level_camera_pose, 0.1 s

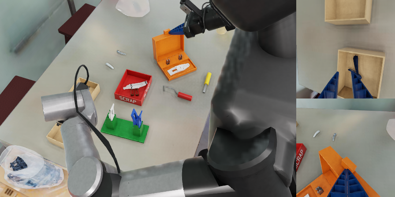R 97 812 892, -80 56 20, 24 0 97, 0. L -288 857 508, -31 86 40, 85 44 -29, 20. Camera 937, 0 82 57, 100 0 0
R524703473420556520524500597000 L428714377469586540585544471020

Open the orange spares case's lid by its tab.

R524703474419556520524500597000 L428714377469587540585544471021
